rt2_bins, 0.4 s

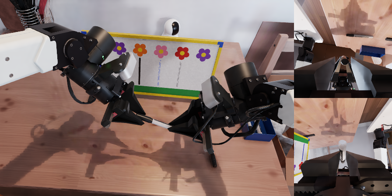R 269 -70 173, -1 86 -51, -98 9 16, 13. L 277 10 193, -17 -72 -68, 98 -7 -17, 29. Camera 2 -11 586, 65 1 -76, 5 -100 3

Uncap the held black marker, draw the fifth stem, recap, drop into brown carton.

0 128 102 122 123 132 119 255 130 145 133 127 127 130 156
